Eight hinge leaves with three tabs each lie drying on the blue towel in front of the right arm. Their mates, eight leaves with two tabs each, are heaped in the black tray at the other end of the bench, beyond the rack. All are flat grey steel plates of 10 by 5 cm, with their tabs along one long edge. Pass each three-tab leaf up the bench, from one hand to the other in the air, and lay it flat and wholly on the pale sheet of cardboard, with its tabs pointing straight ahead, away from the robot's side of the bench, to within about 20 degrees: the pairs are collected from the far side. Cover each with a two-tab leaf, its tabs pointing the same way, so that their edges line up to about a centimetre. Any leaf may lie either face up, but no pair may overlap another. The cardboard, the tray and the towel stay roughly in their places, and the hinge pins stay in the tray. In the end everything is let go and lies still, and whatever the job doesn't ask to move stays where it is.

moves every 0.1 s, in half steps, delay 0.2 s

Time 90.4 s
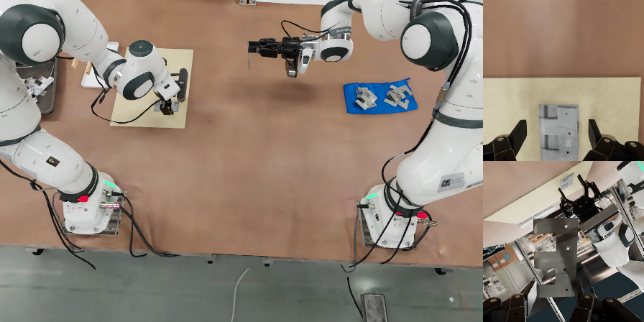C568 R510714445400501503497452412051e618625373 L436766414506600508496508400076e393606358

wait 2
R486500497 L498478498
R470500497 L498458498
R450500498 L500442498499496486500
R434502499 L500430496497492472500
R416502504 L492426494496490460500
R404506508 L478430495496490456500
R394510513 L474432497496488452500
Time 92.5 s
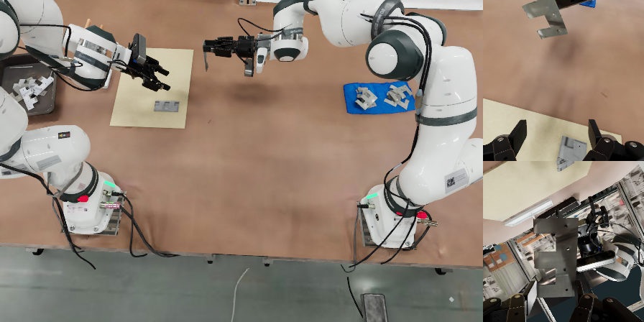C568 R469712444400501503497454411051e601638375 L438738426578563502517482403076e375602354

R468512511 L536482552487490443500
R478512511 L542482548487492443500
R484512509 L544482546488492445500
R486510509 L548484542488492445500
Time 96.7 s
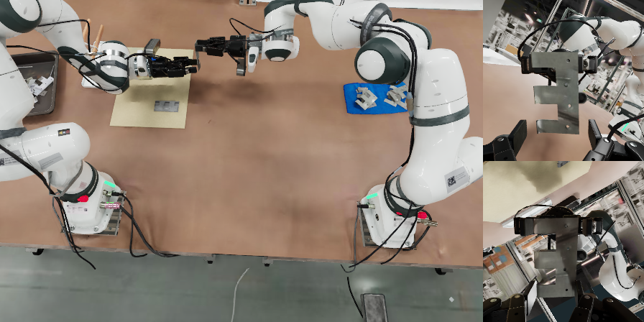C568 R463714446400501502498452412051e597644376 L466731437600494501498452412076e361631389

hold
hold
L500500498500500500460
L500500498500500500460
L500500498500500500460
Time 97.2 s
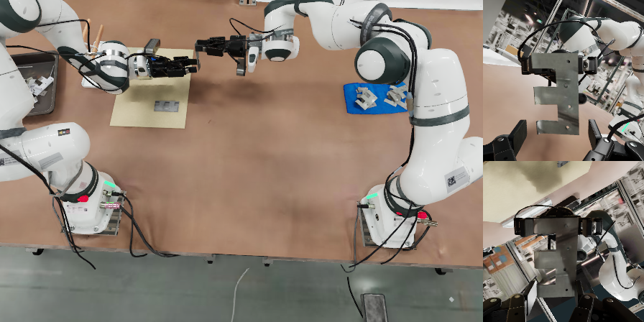C568 R463714446400501502498452412051e597644376 L466731437600494501498452412076e361631389

L500500498500500500472
L500500498500500500482
L500500498500500500482
L500500498500500500482
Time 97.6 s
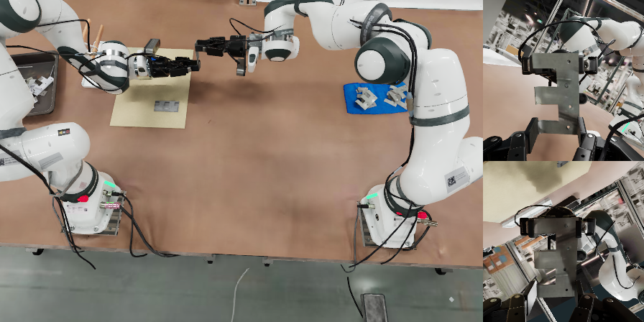C568 R463714446400501502498452412051e597644376 L466731437600494501498452412051e361631389

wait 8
R502500500500502500514
R502500500500502500512
R502500500500502500512
R502500500500502500505
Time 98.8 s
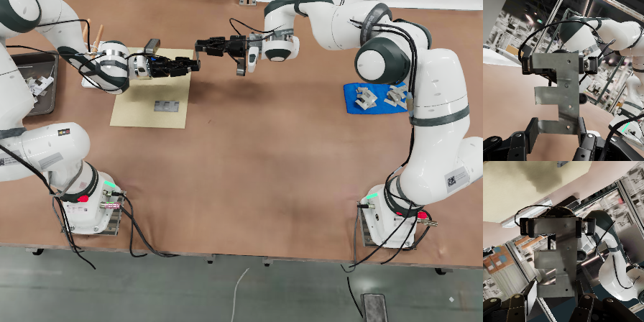C568 R463714446400501502498452412057e597644376 L466731437600494501498452412051e361631389

hold
hold
hold
hold
hold
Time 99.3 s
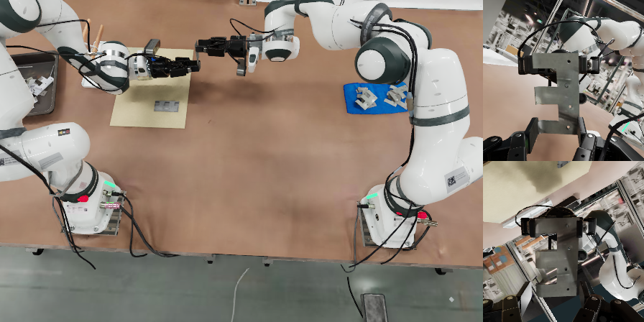C568 R463714446400501502498451413063e597644376 L466731437600494501498452412051e361631389

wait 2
R514498501 L480498501500500502490
R528498501 L458498502500500504490
R546498500504500498500 L434500499505502520490
R558494497506500494500 L418502492512502534490
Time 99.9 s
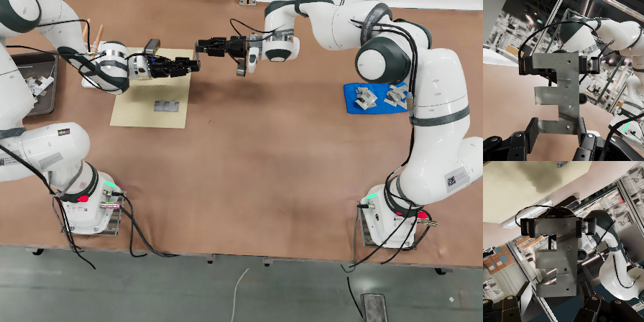C568 R465715446400501503497451413063e599642376 L465732438600494503500452412051e361629388

R570492493510498490500 L409500478516506547490
R579490486511496485500 L406496466518510555490
R587492480513494479500 L406494456519512559490
R593498478515492475500 L406496454517512561490
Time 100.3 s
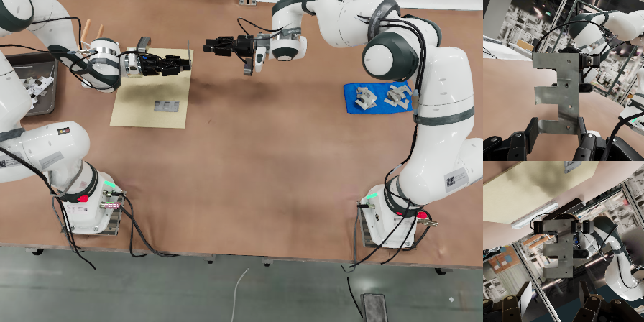C568 R474715448400505505493454411063e603637375 L453734439599512505509459409051e361622381

R597502476517492473500 L406498452515514561490
R597504476517492473500 L408500454513514559490
R597506476517492473500 L408502456513514559490
R597508478515492473500 L410502458513512559490
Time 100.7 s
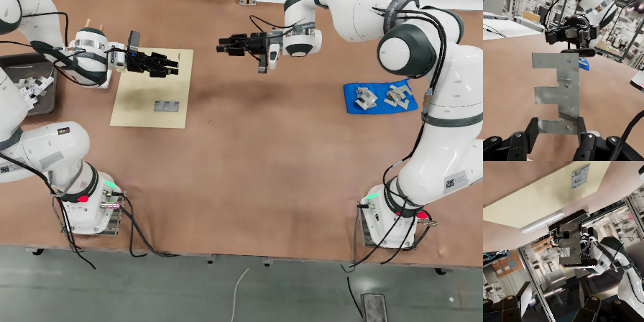C568 R486715447401514504490460409063e607629372 L442735435594535504515469406051e365611370

R597508478515492473500 L412502458513514559490
R597508478515492473500 L412498458513514559490
R595508478515492473500 L412496462511514558490
R595506480515490473500 L412494464511514558490
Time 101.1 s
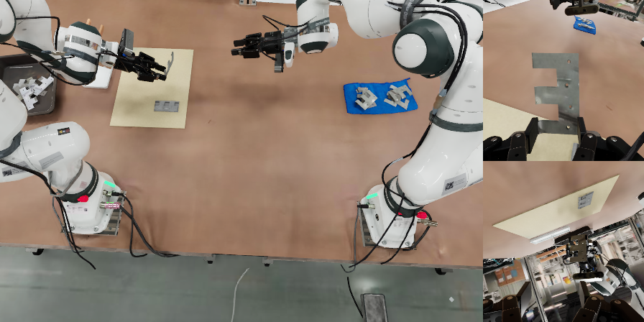C568 R501717445404527504487468406063e612621366 L429739430579561502517481403051e371603356

R593506480515490475500 L410494466511514558490
R593506482515490475500 L412494468511516558490
R593506482515490475500 L412494468511516558490
R593506482515490475500 L415494470511516558490
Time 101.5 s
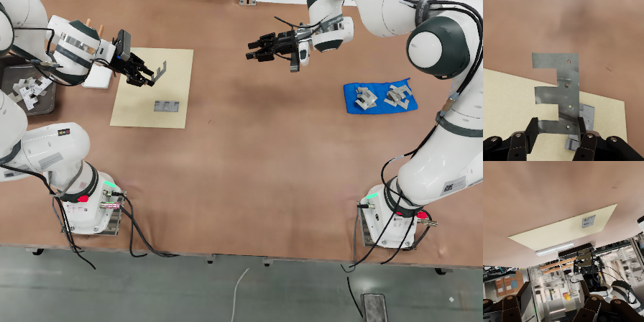C568 R513719443407537504486475404063e616616362 L418741426563578501515489402051e375600347

R593504482515490475500 L417498472511516558490
R593504484515488475500 L419500474511516558490
R593502484515488475500 L421508476511516558490
R593502484513488475500 L423512479508516556490
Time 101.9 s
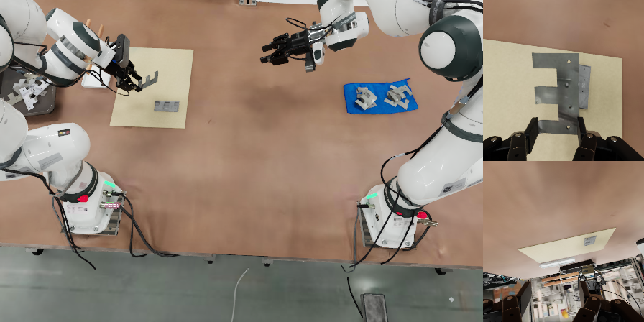C568 R526722441412548503487483402063e619611357 L406744421540592500508496400051e378598340

R593502486513488475500 L427524483508518556490
R593502486513488475500 L431532489506518556490
R593502486513488475500 L446544496506512544490
R593500486513488475500 L464558504505508528490
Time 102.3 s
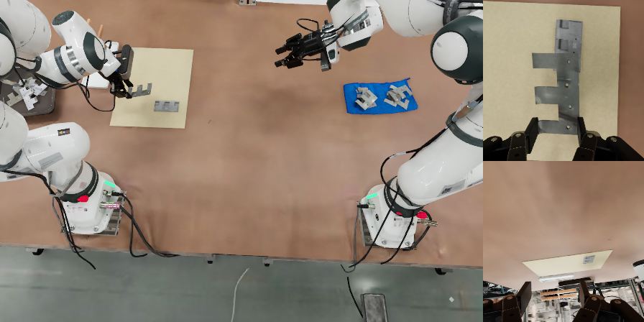C568 R541724439419559502491491401063e623607352 L394750416509600499499499400051e379598339

R589500486511488477500 L484566511505504512490
R588498488511488477500 L499572516
R584498488511488477500 L509564518
R576498491509490480500 L511552522
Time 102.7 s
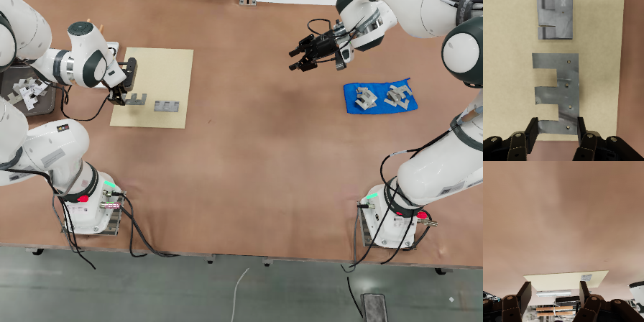C568 R553726438425567502494496400063e625605348 L389757414498600501496500400051e376599345

R554494494507492486500 L509534526
R546494496505492488500 L509520532
R542494496505492488500 L509510532
R542494498505492488500 L509506532
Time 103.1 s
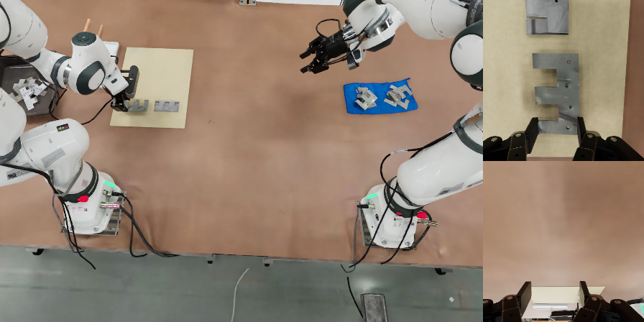C568 R562727436431572502497500400063e627603345 L389765413501600499497499400051e370602354

R534492500506494490500 L507504530506502502490
R530490501504494492500 L507502530
R528490501504494492500 L507502528
R528490501504494492500 L507504528
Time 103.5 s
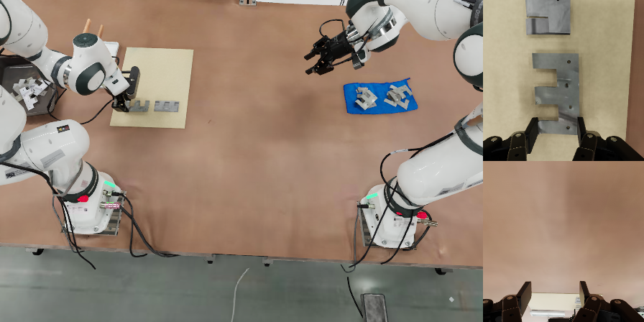C568 R566728435434575502499502400063e628603344 L390766413501600500496500400051e369603356

R530490501504494492500 L507504528
R530490501504494492500 L507504528
R524490503504496494500 L507502528
R518488503504496496500 L505502528
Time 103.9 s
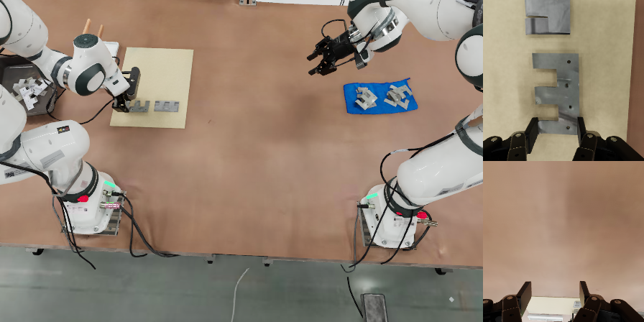C568 R569729435435576502501503400063e628602344 L390766413500600500496500400051e369603357

R514488503502496496500 L505500528
R510488504 L505500528
R510488504 L507500528
R510486504 L507500528
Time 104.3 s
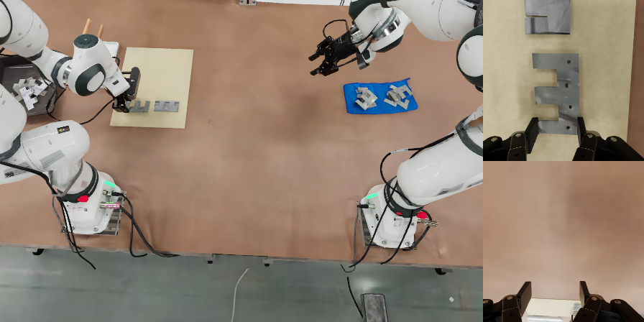C568 R570729435436577502501503400063e628602343 L390766413501600500496500400051e369604357

R510486504 L507500528
R510486506 L505500528
R510486506 L505500528
R510486506 L505500524
R510486506 L505502520
R510486506 L505502518
R506486504 L505500518
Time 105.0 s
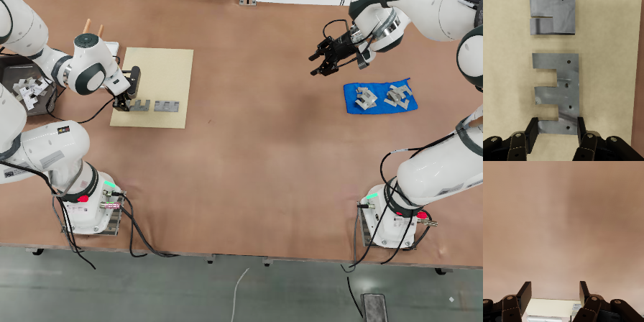C568 R570729435436577502502503400063e629602343 L390766415501600500497501400051e369604357

R500490502 L505500518
R496494500 L505500518
R494498498 L505500516
R494500496 L505500516
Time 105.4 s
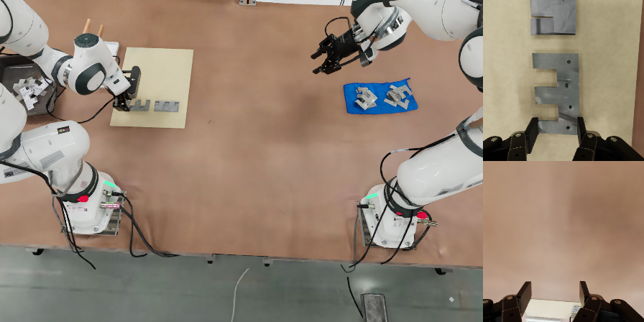C568 R572727436437578503503505400063e629602342 L390766415501600500497501400051e369604358

R494500496 L505500516
R494500496 L503500516
R494500496 L503500516
R494500496 L503500514
R494500498 L503500512
R496500500 L503500512
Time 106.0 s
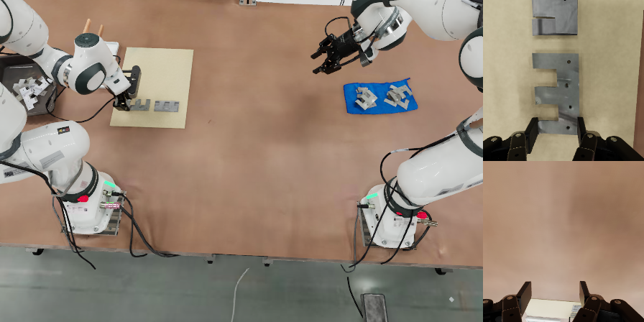C568 R572727435437578502503505400063e629601342 L390766415500600501496501400051e369604358

R496500502 L502500510
R496500502 L502500510
R496500502 L502500510
R496500502 L502500510
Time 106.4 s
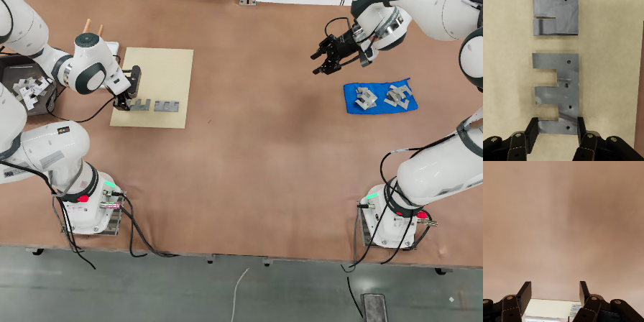C568 R572727435437578501503504400063e629601342 L390766415500600501496501400051e369604358

R498498504 L502500510
R498498504 L502500510
R500498504 L502502506
R500500504
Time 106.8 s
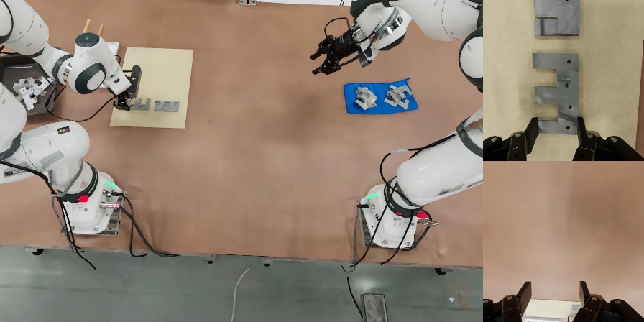C568 R571727435437578501503504400063e629601342 L390766416500600502496502400051e369604358

hold
hold
hold
hold
